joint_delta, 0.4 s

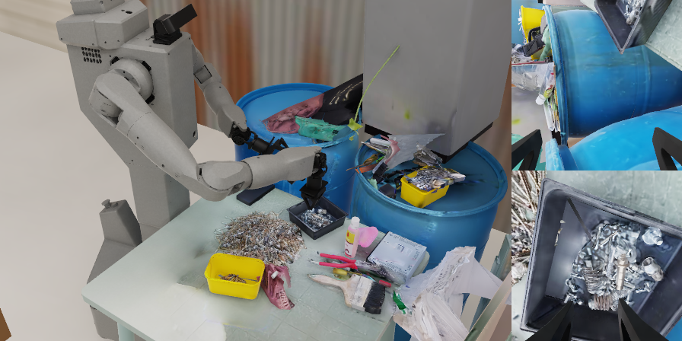R joints -60 -13 83 68 31 19 78, 605 95 94, 0 2 -100, 24 97 1, 36. L joints -18 55 -28 -125 -46 44 5, 444 252 163, 93 0 -37, -37 1 -93, 89. Camera 949 -1442 1317, -29 77 -56, 94 35 0

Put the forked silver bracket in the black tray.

R514406500616500472512515
